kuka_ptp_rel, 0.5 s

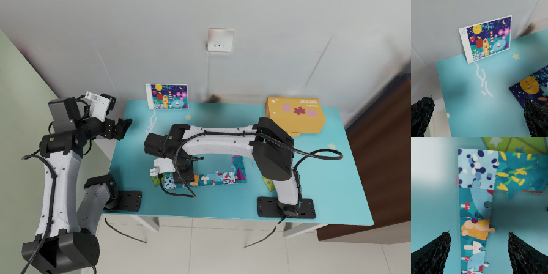R joints 76 114 90 -66 0 -24, 89 54 64, 0 -1 -100, 99 17 0, 61. L joints 15 37 40 -43 31 23, 231 282 198, 76 -33 -57, -39 -92 1, 94. Camera -195 -25 826, 50 1 -87, 4 -100 1

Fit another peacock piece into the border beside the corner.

R: PTP_REL {A1 0.48, A2 1.71, A3 -0.48, A4 2.16, A5 0.07, A6 1.24}
R: GRIP(61.4)
